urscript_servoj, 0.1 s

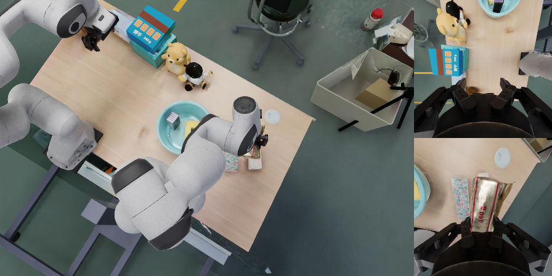R joints 0 -25 -25 -165 -38 138 -66, 297 -413 162, -6 -23 -97, 45 -87 18, 49. L joints -1 -41 0 -153 0 113 46, 335 242 321, 2 -1 -100, -100 3 -2, 85. Camera -48 -416 1468, 21 12 -97, 51 -86 0
servoj([-0.0064, -0.4447, -0.4438, -2.8877, -0.6582, 2.4099, -1.1496]) # right
rq_move(109) # right
servoj([-0.0181, -0.7212, 0.0056, -2.6707, -0.0079, 1.9733, 0.8014]) # left
rq_move(0) # left

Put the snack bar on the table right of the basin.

servoj([-0.0331, -0.2648, -0.5117, -2.8027, -0.6935, 2.5244, -1.1973]) # right
rq_move(115) # right
